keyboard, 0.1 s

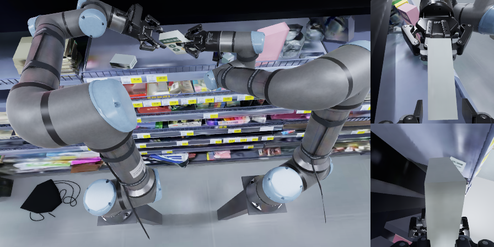R -30 598 690, -95 18 25, -18 35 -92, 23. L -93 608 703, 85 53 5, -17 35 -92, 51. Camera 764, -1 89 46, 100 1 0

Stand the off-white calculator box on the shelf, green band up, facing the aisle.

R> x23 L> x41
